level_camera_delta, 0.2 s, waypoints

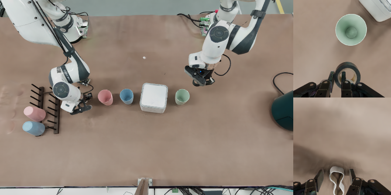R -411 1038 363, -8 98 20, -93 0 -36, 51. L 280 874 409, 7 99 -10, -65 12 75, 14. Camera 1054, -2 94 35, 100 2 0

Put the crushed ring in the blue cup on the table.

R500497500500500500501 L461509474501500498487
